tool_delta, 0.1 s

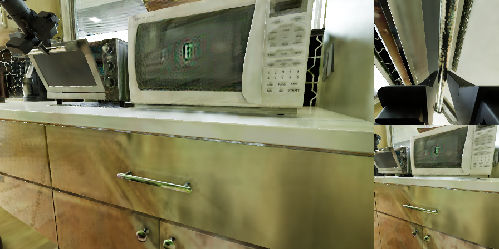R -502 -153 727, 0 62 78, -24 76 -61, 12. Camera 57, 0 16 99, 100 0 0

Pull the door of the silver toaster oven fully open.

R500516498499500500495
